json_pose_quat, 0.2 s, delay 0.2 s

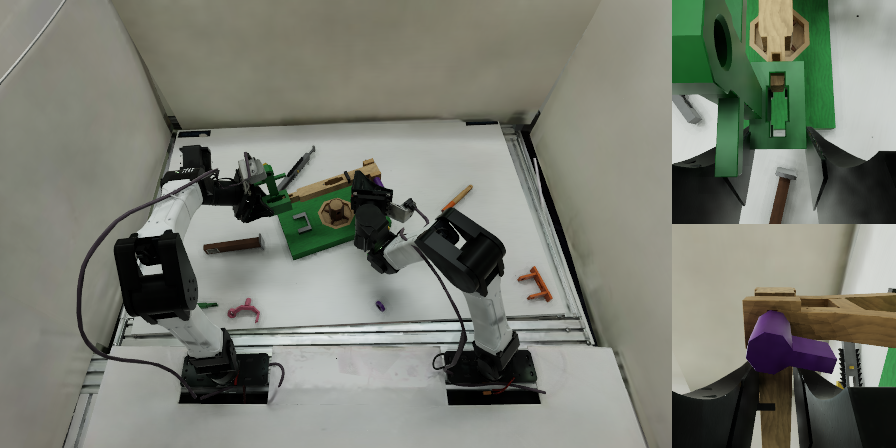R 442 -23 169, 99 -16 1, 1 -2 -100, 24. L 363 211 175, 29 -83 -48, -94 -34 0, 40. Camera -191 23 964, 53 2 -85, -1 -100 -3
{"right": {"position": [0.442, -0.023, 0.169], "rotation": [0.456, -0.461, 0.532, -0.545], "gripper": 0.024}, "left": {"position": [0.363, 0.211, 0.175], "rotation": [0.295, 0.704, -0.495, 0.415], "gripper": 0.040}}

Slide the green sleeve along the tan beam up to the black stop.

{"right": {"gripper": 0.000}, "left": {"position": [0.371, 0.199, 0.174], "rotation": [0.293, 0.706, -0.491, 0.417], "gripper": 0.000}}
